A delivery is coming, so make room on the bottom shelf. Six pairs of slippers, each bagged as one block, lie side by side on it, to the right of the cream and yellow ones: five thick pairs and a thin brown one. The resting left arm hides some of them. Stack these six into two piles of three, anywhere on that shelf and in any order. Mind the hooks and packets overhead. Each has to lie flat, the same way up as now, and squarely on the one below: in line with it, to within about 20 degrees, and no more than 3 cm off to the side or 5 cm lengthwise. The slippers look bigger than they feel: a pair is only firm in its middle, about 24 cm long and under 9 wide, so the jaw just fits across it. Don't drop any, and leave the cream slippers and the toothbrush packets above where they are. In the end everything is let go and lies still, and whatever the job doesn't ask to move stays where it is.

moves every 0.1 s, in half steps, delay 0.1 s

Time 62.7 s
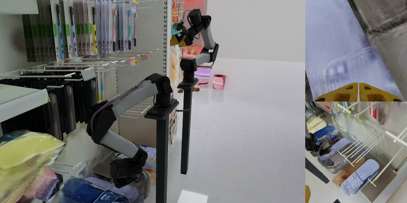C519 R533532583424553463459505591094 L459684478448574543572510569000

L502530511506504502500
L504524512506504502500
L503526510506504502500
L503532510506504502500
L496522494502502501500
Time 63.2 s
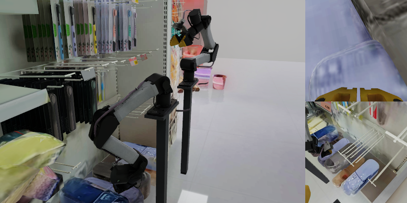C519 R533532583424553463459505591094 L458691479447573544572510569000

L495518477494498498500
L495516460486494493500
L491514448481492493500
L485514435477488492500
L479516422474486491500
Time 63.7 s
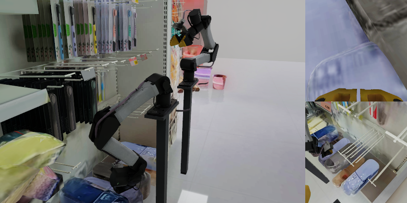C519 R533532583424553463459505591094 L457691480447570548573509568000

L474516412469486491500
L469516404467484492500
L470516411467486492500
L473516420469488493500
L478494431470490494500
